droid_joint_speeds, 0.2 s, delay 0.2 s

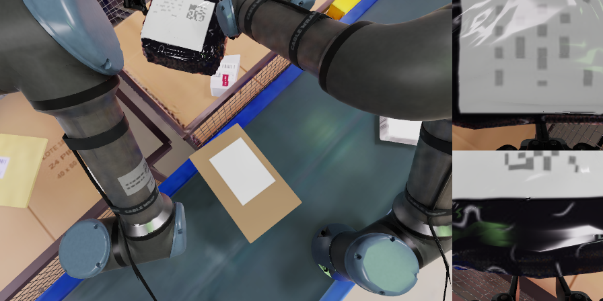R joints -60 -127 -82 -49 105 -49, 682 20 492, 5 33 -94, 99 -17 -1, 39. L joints -76 -127 -72 -75 82 113, 732 318 517, -2 -15 -99, -99 15 0, 0. Camera 75 -1 1147, 27 4 -96, 5 -100 -2

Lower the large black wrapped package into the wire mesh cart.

[0.02, -0.12, 0.08, 0.04, 0.00, 0.02, 0.55, 0.03, -0.10, 0.05, 0.05, 0.00, 0.03, 1.00]
